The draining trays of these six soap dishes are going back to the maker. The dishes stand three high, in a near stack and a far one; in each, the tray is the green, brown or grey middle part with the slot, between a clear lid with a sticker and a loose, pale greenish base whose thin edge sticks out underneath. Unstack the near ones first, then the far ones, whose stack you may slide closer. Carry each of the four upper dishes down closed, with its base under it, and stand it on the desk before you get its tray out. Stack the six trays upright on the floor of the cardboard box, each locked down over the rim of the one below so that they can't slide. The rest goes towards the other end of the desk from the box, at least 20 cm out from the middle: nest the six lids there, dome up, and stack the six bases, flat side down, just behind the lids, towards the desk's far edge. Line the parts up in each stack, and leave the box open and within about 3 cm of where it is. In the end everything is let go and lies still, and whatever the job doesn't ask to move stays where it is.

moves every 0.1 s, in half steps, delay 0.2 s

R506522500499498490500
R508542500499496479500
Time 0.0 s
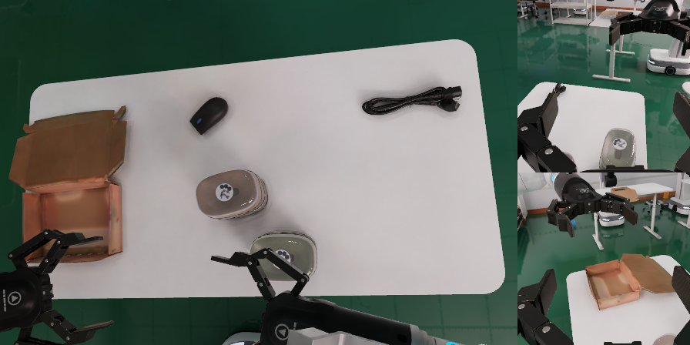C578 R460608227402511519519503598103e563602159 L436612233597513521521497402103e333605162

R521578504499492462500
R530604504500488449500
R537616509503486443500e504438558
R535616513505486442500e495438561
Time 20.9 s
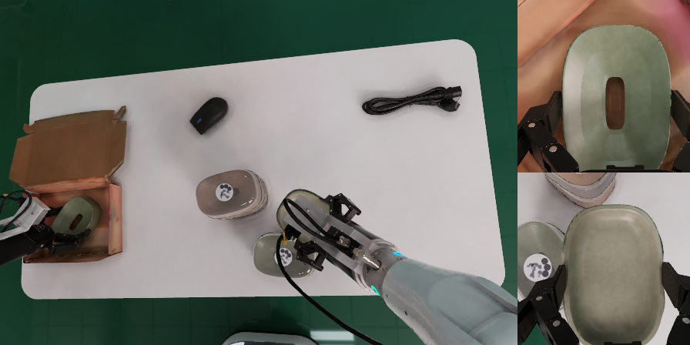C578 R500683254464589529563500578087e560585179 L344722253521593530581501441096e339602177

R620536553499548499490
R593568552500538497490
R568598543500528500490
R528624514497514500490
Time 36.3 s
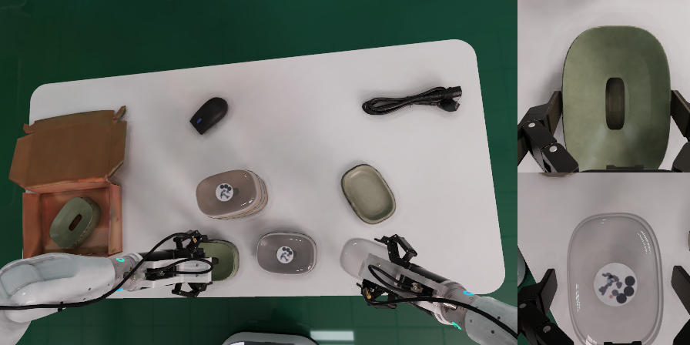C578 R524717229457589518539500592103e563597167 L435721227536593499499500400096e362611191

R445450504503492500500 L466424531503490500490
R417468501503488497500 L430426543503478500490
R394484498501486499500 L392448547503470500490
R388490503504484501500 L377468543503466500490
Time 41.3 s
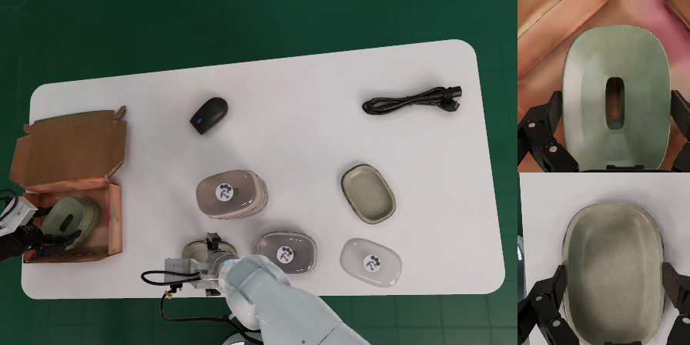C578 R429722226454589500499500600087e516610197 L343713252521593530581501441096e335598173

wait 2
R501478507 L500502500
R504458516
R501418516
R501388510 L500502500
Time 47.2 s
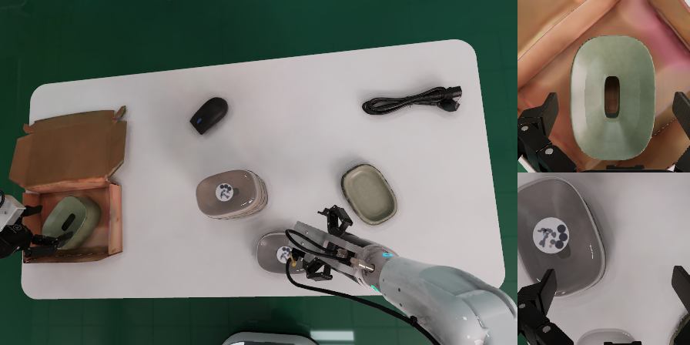C578 R488707240456589513528500596103e553597181 L343705252521593530581501441103e332594171

R448514470500474500500
R479514487500488500500
R493506493
R501502496
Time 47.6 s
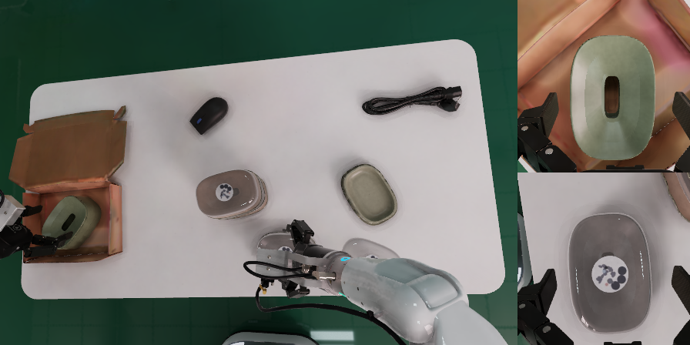C578 R477708232454589504507500600103e549598185 L343705253521593530581501441103e332594171

hold
hold
R500518494500494500500
R497536491500490500500
R496542493
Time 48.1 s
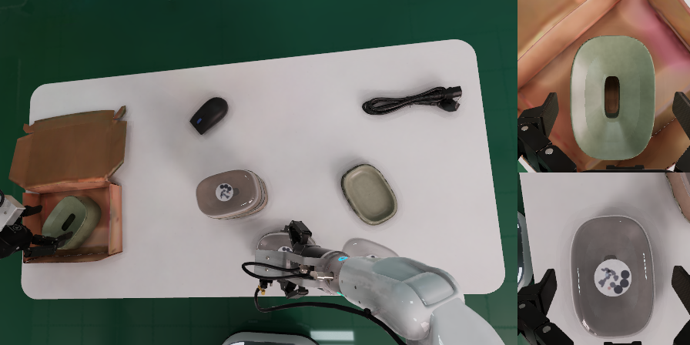C578 R477709232454589503505499600103e547600186 L343705253521593530581501441103e332594171

R493536499
R496528501
R497520500
R497518500
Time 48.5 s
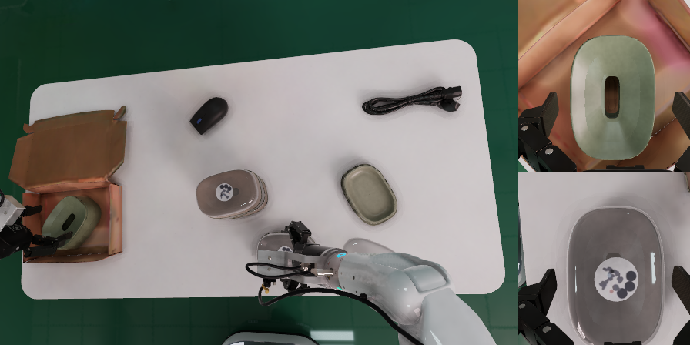C578 R477717232454589501503500600103e544603187 L343705253521593530581501441103e332594171

R497518500
R497516500
R499516501
R500512503
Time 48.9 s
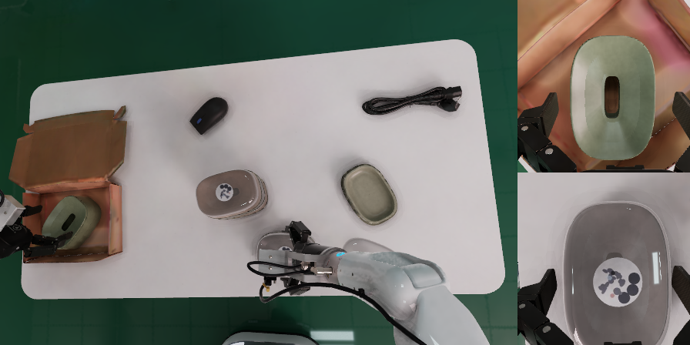C578 R477720231454589501503500600103e543604187 L343705253521593530581501441103e332594171

R499506501
R497502503500500500480
R497500503501500499480
R499500501501500499485
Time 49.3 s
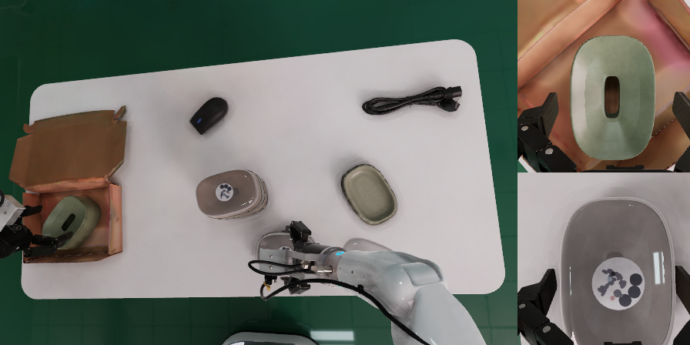C578 R477722232454589501503500600098e542605187 L343705253521593530581501441103e332594171

R501500501500500500487
R506502500500500500487
R500500500500500500487
hold
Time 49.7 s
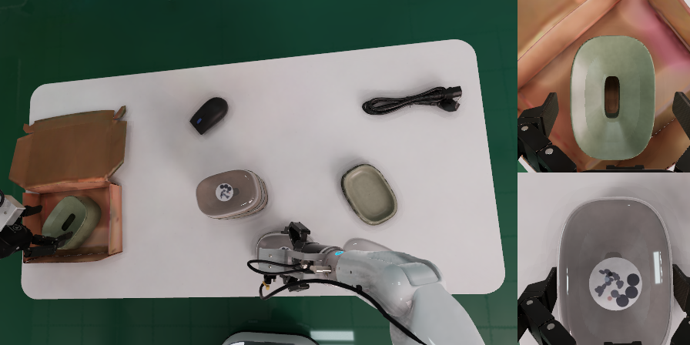C578 R477722232454589501503500600096e541605187 L343705253521593530581501441103e332594171

hold
hold
R501494501
R500490503
R480490500
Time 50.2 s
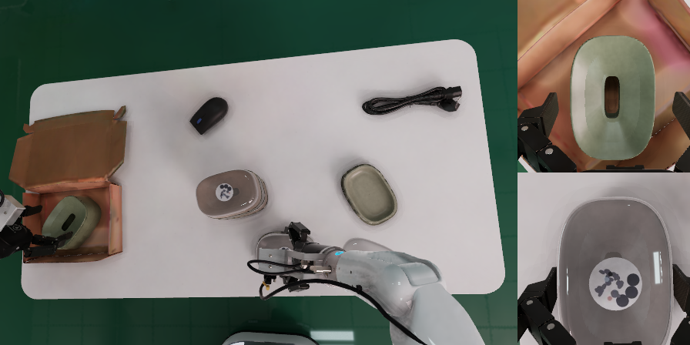C578 R477721232454589501503500600096e541605187 L343705253521593530581501441103e332594171

R458494497
R427496494
R410496494
R400494492
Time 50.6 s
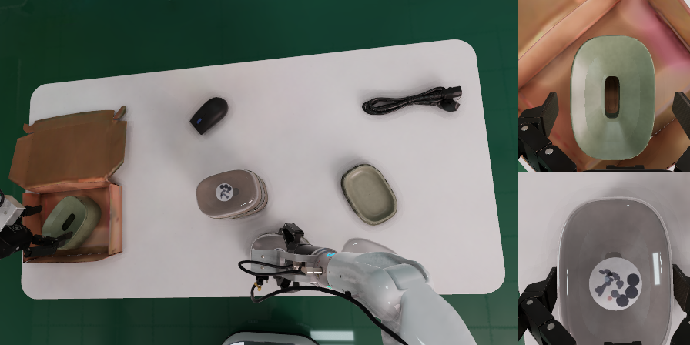C578 R470721231455589501505501600096e540606188 L343705253521593530581501441103e332594171

R398494493
R398494493503494503490
R397494492503494503490
R398494491
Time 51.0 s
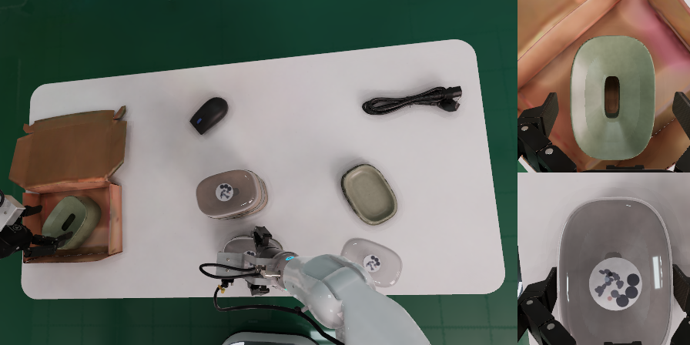C578 R452721229455589501503500600096e532608192 L343705253521593530581501441103e332594171

R395494491
R411498492
R428502495
R462504498
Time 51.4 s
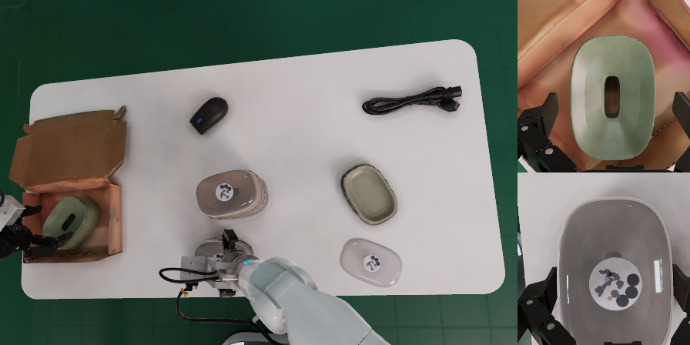C578 R434721227454589501503500600096e522610195 L343705253521593530581501441103e332594171

R482500498
hold
hold
hold
